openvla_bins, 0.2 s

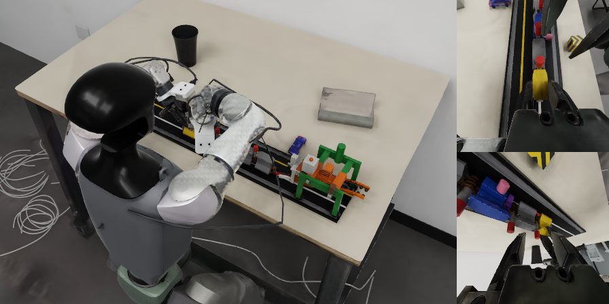R -71 -69 1208, -12 22 97, -99 6 -14, 41. L -102 -81 1264, 56 75 35, -53 65 -54, 22. Camera 923, 0 -68 -73

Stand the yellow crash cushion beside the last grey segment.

130 138 123 106 142 145 121 128 128 128 128 128 128 0
